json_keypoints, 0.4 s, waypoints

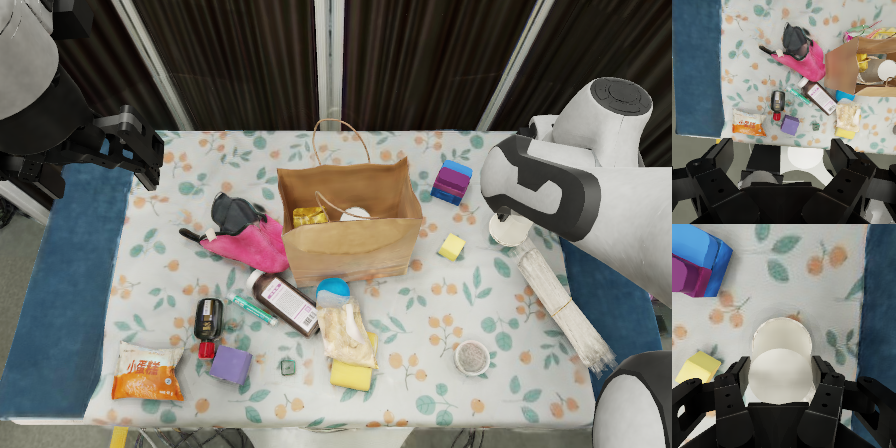R 569 -328 95, 0 0 -100, 6 -100 0, 54. L 404 221 464, 0 -1 -100, 14 -99 0, 85. Camera 200 -25 860, 40 4 -92, 6 -100 -2
{"right": {"points": [569.6, -328.3, 215.3, 567.3, -290.8, 95.5, 571.4, -364.6, 95.2]}, "left": {"points": [404.6, 221.8, 583.7, 411.5, 169.2, 464.0, 396.8, 273.0, 463.5]}}

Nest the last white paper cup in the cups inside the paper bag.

{"right": {"points": [554.3, -254.2, 342.4, 550.7, -217.1, 222.5, 557.4, -290.8, 222.3]}, "left": {"points": [404.7, 221.8, 583.6, 411.5, 169.3, 463.9, 396.8, 273.0, 463.4]}}
